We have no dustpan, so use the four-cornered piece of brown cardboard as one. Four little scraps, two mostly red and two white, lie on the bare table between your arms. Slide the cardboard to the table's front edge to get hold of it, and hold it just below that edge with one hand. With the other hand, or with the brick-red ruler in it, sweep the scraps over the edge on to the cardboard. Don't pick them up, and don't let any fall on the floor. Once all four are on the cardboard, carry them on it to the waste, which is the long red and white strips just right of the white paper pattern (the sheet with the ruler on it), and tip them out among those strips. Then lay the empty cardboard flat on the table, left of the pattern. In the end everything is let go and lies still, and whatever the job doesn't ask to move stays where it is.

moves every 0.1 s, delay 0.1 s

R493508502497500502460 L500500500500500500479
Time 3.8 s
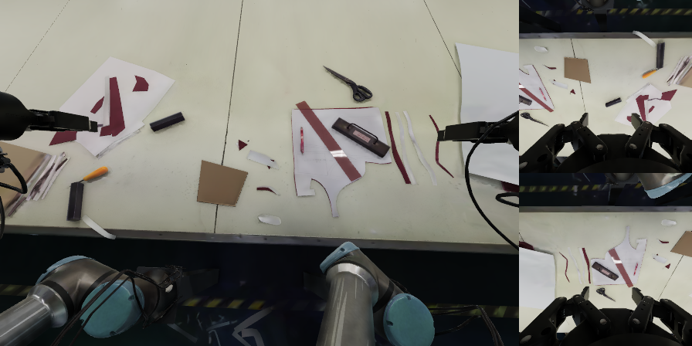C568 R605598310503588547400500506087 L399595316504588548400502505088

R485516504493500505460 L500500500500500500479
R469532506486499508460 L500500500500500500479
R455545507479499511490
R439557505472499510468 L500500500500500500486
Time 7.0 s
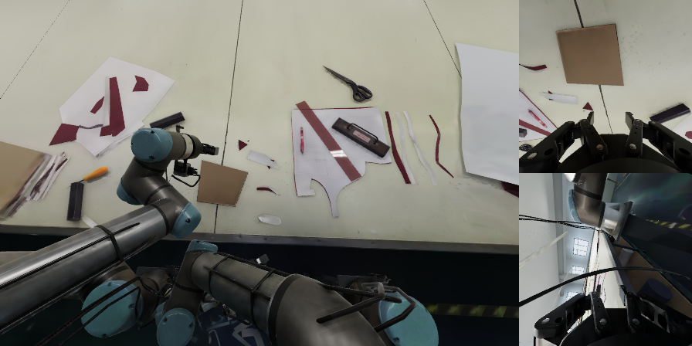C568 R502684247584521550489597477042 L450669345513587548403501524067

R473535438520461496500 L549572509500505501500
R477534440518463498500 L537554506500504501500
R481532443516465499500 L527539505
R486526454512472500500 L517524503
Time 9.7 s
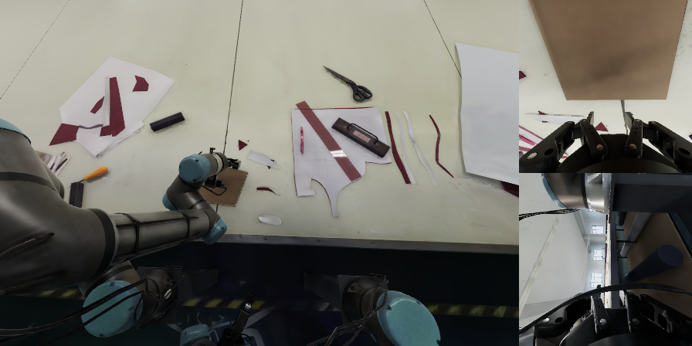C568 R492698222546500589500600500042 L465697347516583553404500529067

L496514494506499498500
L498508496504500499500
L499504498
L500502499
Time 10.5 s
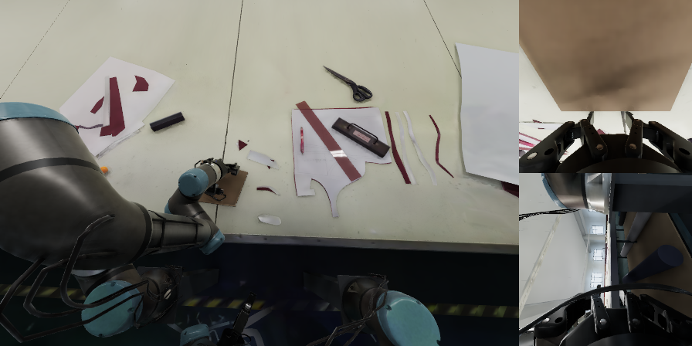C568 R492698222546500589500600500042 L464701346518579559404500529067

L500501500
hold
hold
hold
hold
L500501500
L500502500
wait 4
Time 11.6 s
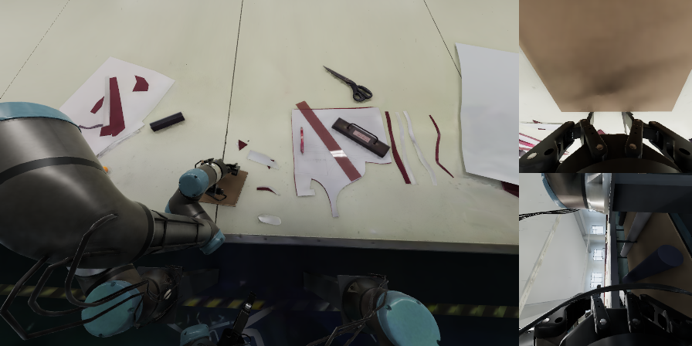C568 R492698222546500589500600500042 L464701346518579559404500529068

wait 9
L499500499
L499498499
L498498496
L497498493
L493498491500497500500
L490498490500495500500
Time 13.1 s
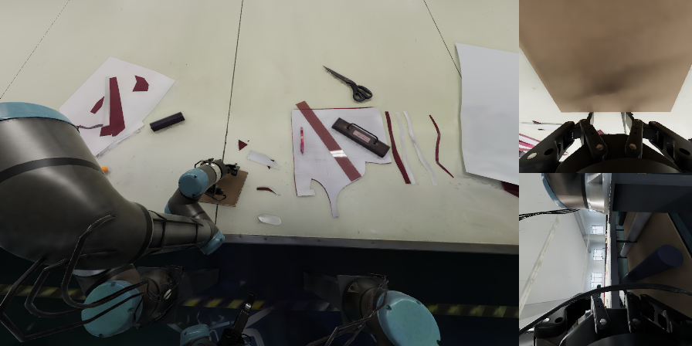C568 R492698222546500589500600500042 L464701345517579559404500529068

L485498488500491500500
L480499486500489500500
L476499481500486500500
L473499477500483500500
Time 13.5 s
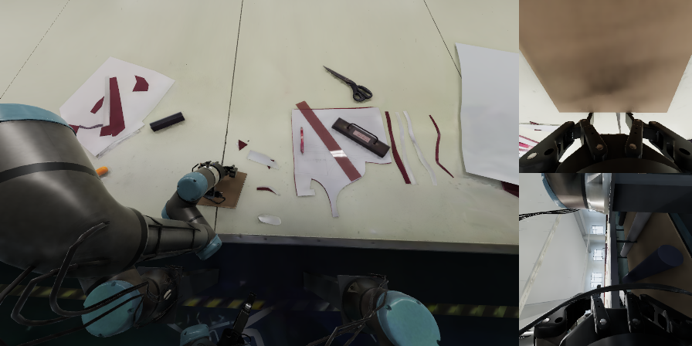C568 R492698222546500589500600500042 L460701342514579560403500523068

L473499471500481500500
L474499466500478499500
L477499462500477499500
L479499460500476499500
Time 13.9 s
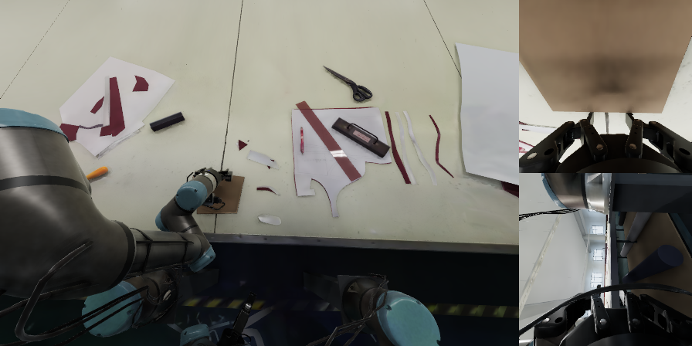C568 R492698222546500589500600500042 L454701336504579561400500507068

L483498459500476500500
L486498458500476500500
L492498461500477500500
L498498464501478500500
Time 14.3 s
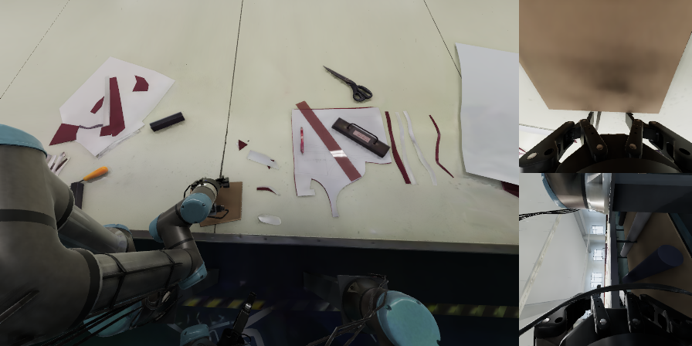C568 R492698222546500589500600500042 L450701326492580560401500487068

L508499469501486500500
L517499473501494500500
L526499475501503500500
L532499475500510500500
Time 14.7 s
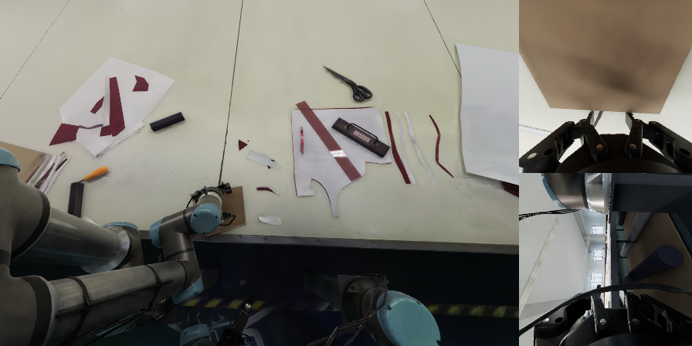C568 R492698222546500589500600500042 L451701318484580558403500474068

L535499474500514500500
L537499473500517500500
L534499470500518500500
L531499468500519500500
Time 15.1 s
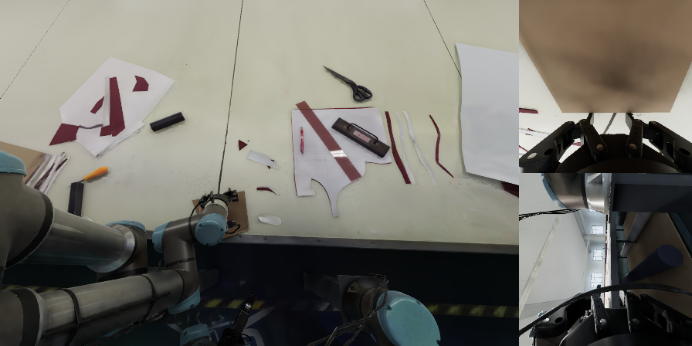C568 R492698222546500589500600500042 L459701312490580560401500484068

L526499466500519499500
L523499466500519499500
L518499468500517499500
L515499471500515500500
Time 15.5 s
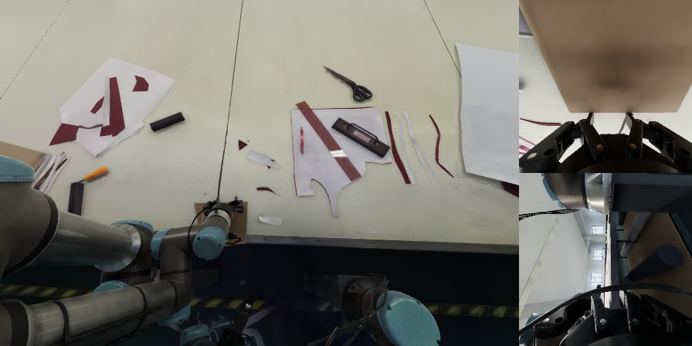C568 R492698222546500589500600500042 L466701304500580561400500500068

L511499476500512500500
L509500480500510500500
L506500487500507500500
L503500492500504500500
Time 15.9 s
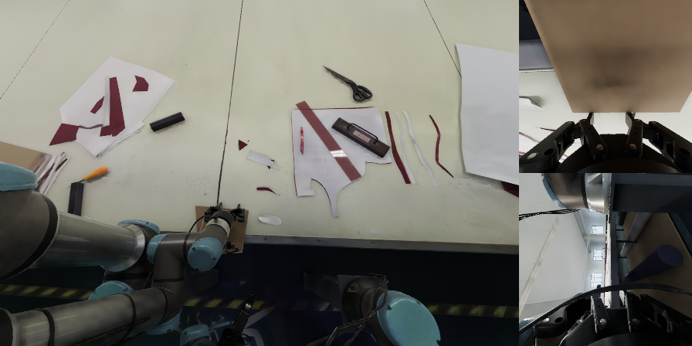C568 R492698222546500589500600500042 L468701299506580560400500510068

L502499496
L501499498
hold
hold
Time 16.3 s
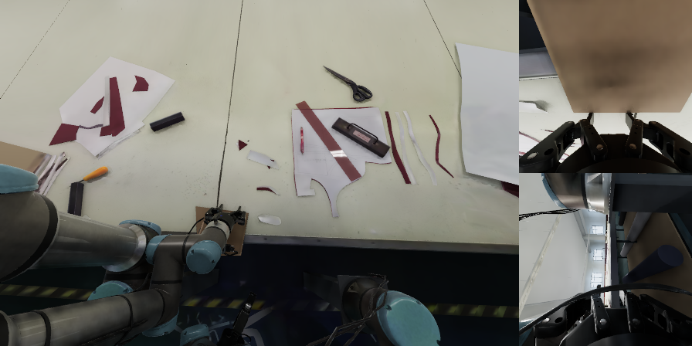C568 R492698222546500589500600500042 L469701297507580560401500513068

hold
hold
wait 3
R500500500500500500490 L500491504500498500462
R500500500500500500490 L500482508500497500462
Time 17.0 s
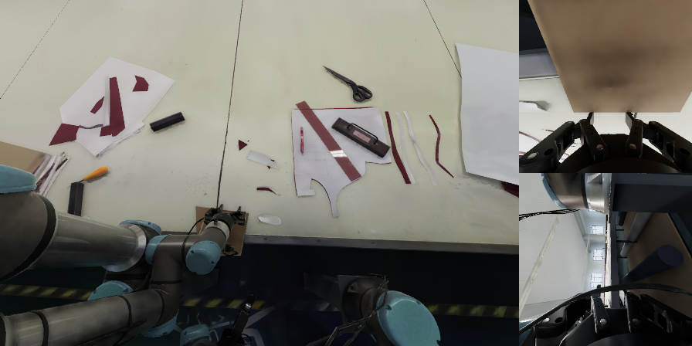C568 R492698222546500589500600500042 L469701296508580560401500513068

R492500508500499500490 L502475527500492500462
R484501516 L503470545500489500490
R470502529 L505475570500485500469
R460504539500498500500 L506482589500482500484
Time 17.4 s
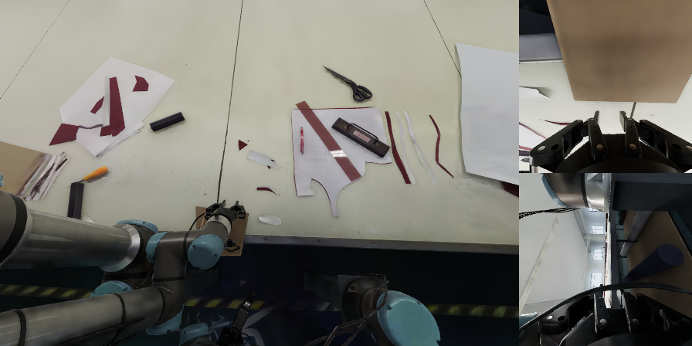C568 R490698224545500589500600500032 L470696302504580560400500508038

R452505547500497500500 L506489604500480500500
R447506552500497500500 L506494612501479500500
R447506555500497499500 L505497617501479500500
R448506556500497499500 L505499619501479500500
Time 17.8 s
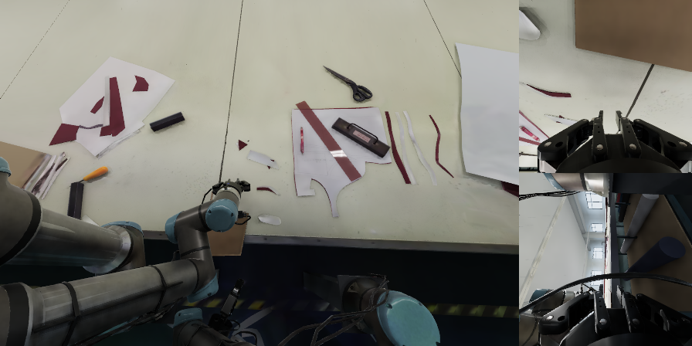C568 R480699234543500590500600500032 L472692324495579560400500492029

R461505555 L504500619501479500500
R474504554 L504502618500479500500
R489503549 L504508607500481500500
R500503544 L503515597500483500500
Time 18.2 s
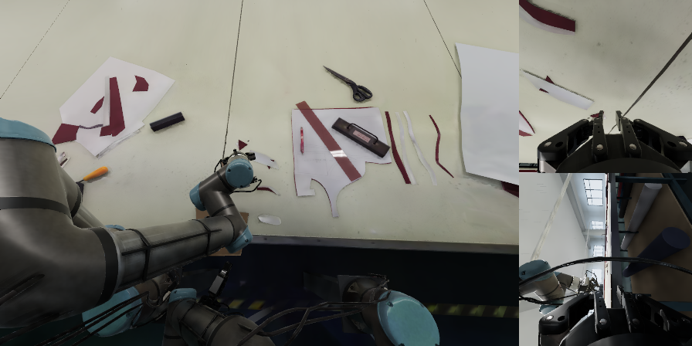C568 R470700247542500591500600500032 L474691352484579559403500474029

R506502537 L502517575500487500500
R509501530 L501518557500491500500
R507500521 L500514537500494500500
R505500513 L500510522500497500500
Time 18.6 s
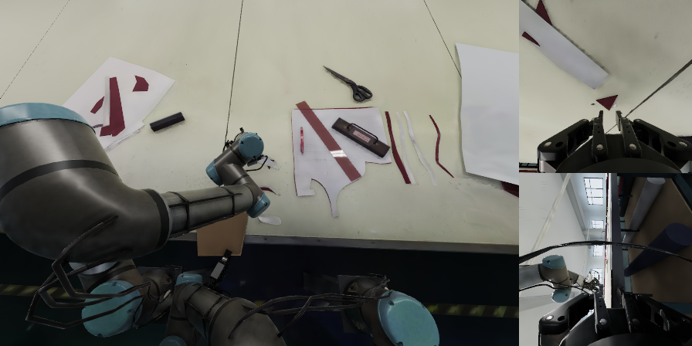C568 R470700257541500591500600500032 L475695372478579557407500463029

R502500507 L499506512
R501500504 L499504506
L499502503
L499501502
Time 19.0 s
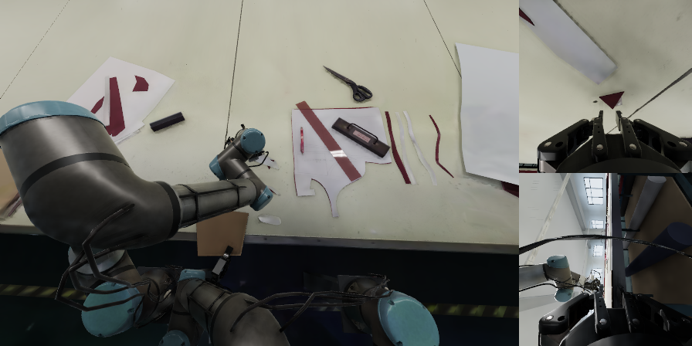C568 R471700259541500591500600500032 L476696376477579557408500462029

hold
hold
hold
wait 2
R500500499500500500467 L502505497
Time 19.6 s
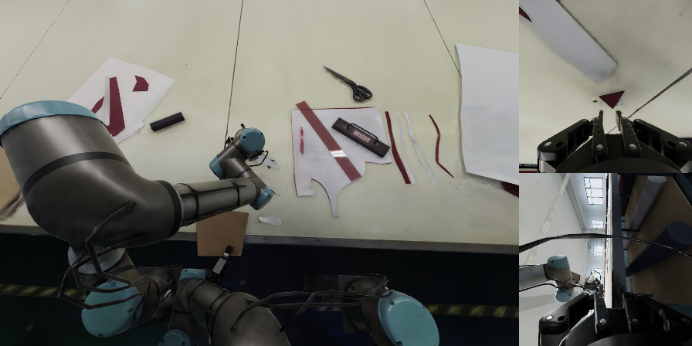C568 R471700259541500591500600500032 L475697376477579557408500461029

R500500499500500500467 L503511495500502500500
R500500499500500500467 L503512495
L503511496
R500500500500500500480 L502508495
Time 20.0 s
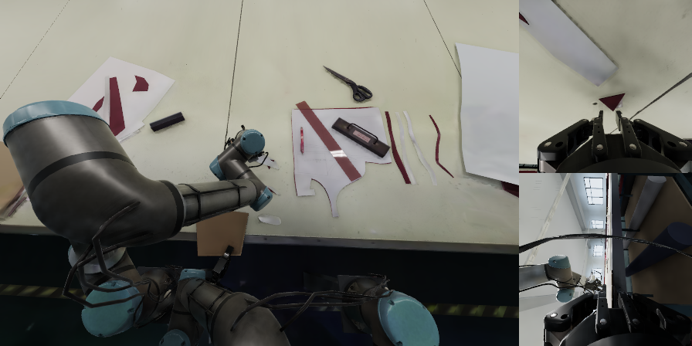C568 R471700259541500591500600500013 L476698376477579557407500462029

R500500500500500500495 L502505495
R502497494500499500495 L503503492
R505494488500499500495 L504502490
R512494475500498500495 L504501489500501501500
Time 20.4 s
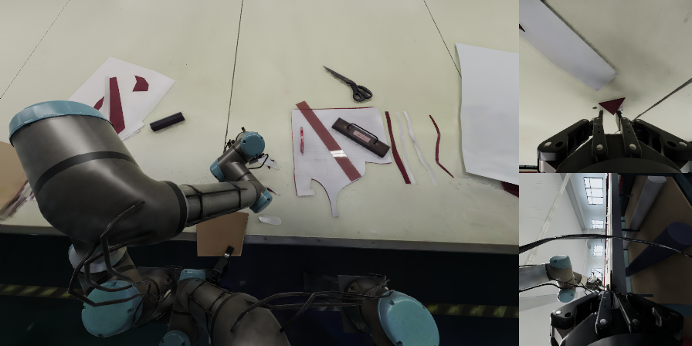C568 R471700259541500591500600500005 L476700375478579557407500463029

R520495464 L504500489500503500500
R526497456500497500495 L504500487500506500500
R531498452500497500495 L504500486500509500500
R535500451500496500495 L503500484500514500500
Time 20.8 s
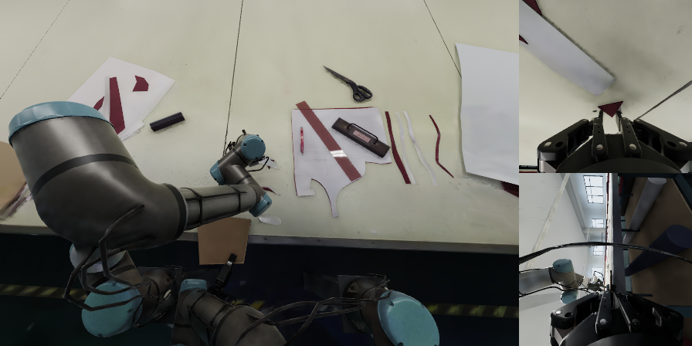C568 R475699251540500592500600500005 L477700372479579558406500465029

R539500452500496500495 L502499482500517500500
R543501455500496500495 L501499479500520500500
R546501458500496500495 L500499477500522500500
R549501461500497500495 L498500475500524500500
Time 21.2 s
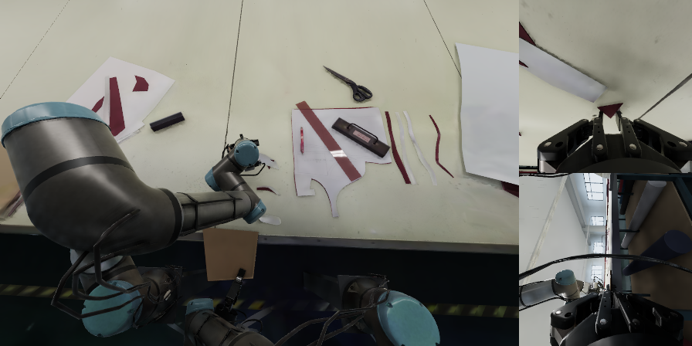C568 R484699239537500593500600500005 L477700368486579560403500477029

R551501463500497500495 L497500475500525500500
R547503468 L497500476500524500500
R543506472500497500495 L496500478500522500500
R531510482 L496499480500519501500
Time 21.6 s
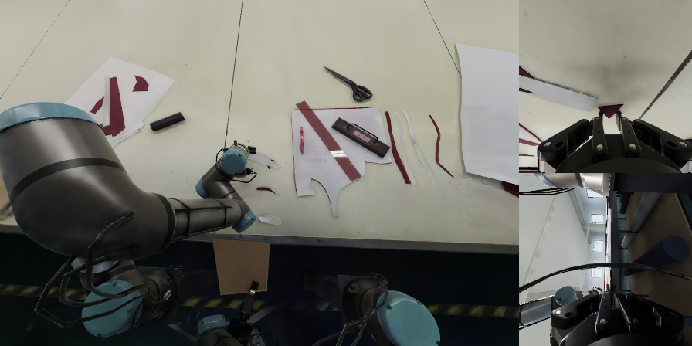C568 R495699230534500594500600500005 L477700363499579562400500497029

R520515490 L496499483500517501500
R511513499 L495500481500510501500
R506510505 L493500480500504500500
R504507506 L493500478500499500500
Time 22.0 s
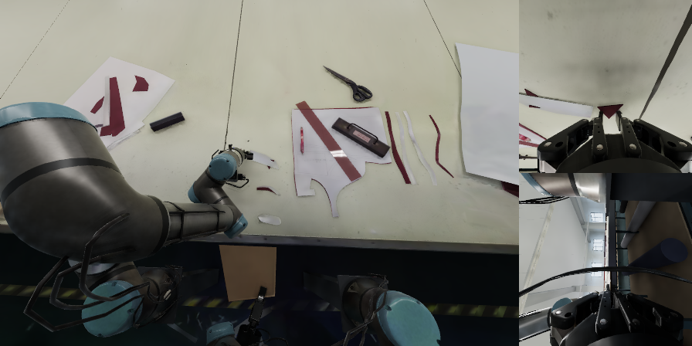C568 R501702227533500594500600500005 L476700359507579561401500511029

R502504505 L493500476500496500500
R502503504 L494500475500494500500
R501502502 L494500474500493500500
R501501502 L495500476500492500500
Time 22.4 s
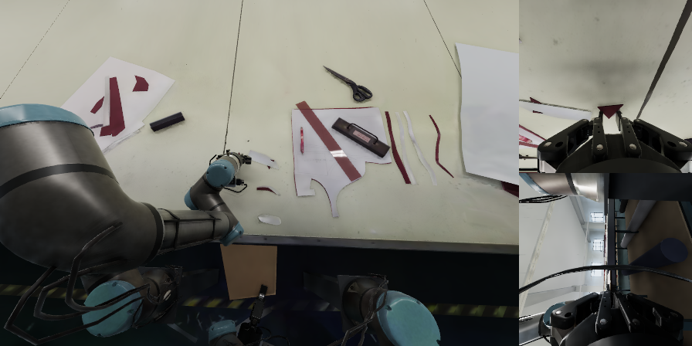C568 R501703228533500595500600500005 L474700353505579561400500509029

R501501501 L496500477500491500500
L497500479500489500500
L498500479500487500500
L499500481500486500500
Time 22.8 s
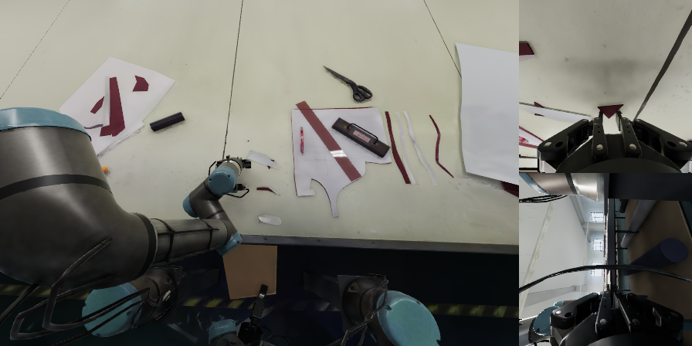C568 R502703228533500595500600500005 L473700348501579562400500501029

L499500482500486500500
L500500480500489500500
L501500478500493500500
L502500476500496500500
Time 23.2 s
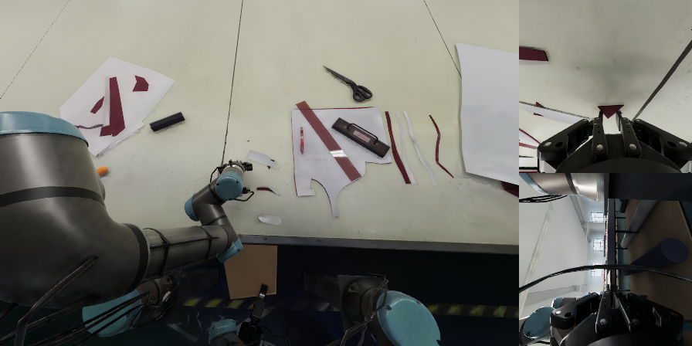C568 R502703228533500595501600500005 L473700344494579562401500490029

L503500475
L503500474
L503500473
L503500473
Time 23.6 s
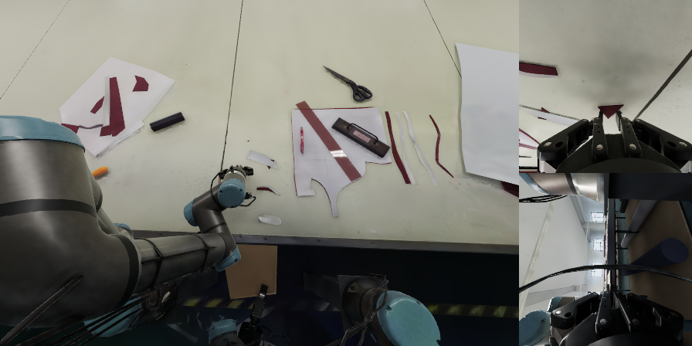C568 R502703228533500595501600500005 L473700338492579561401500487029

L503500473
L504500473
L504500473
L504500473
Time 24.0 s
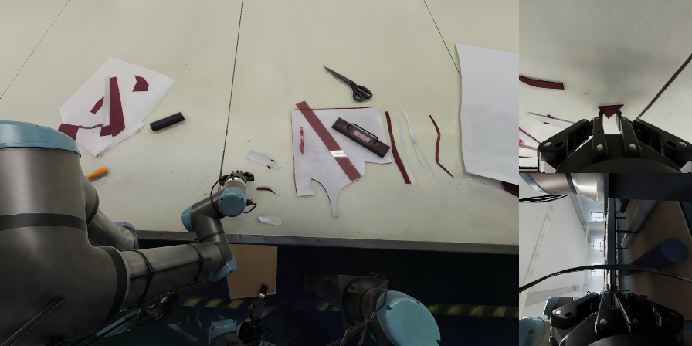C568 R502703228533500595501600500005 L474700332492579561401500487029

L503500473
L503500473
L503500474
L503500474
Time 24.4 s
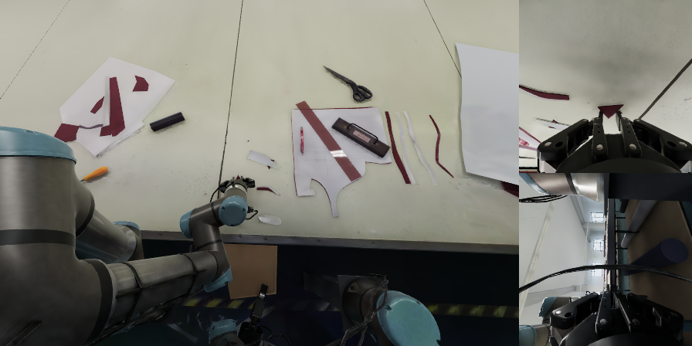C568 R502703228533500595501600500005 L475700326492579561401500487029

L503499474
L503500473
L503500473
L504500473
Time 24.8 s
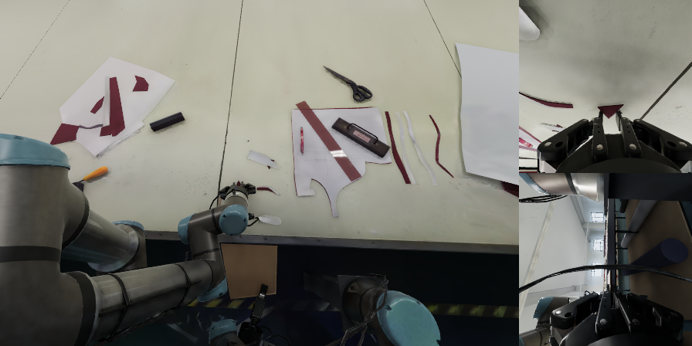C568 R502703228533500595501600500005 L476700319492579561401500487029

L503500474
L503500474
L503500474
L503500474
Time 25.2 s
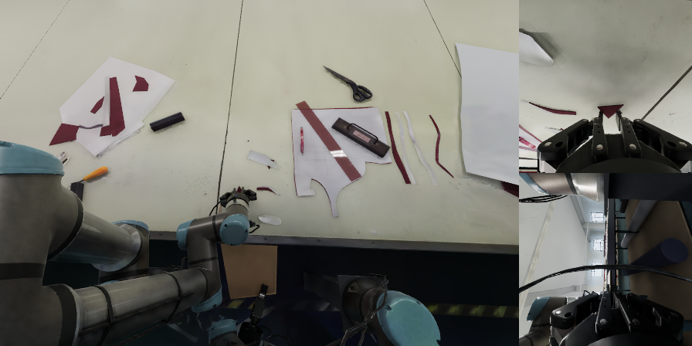C568 R502703228533500595501600500005 L477700313492579561401500487029

L503500473
L503500473499500500500
L503500473
L503500480
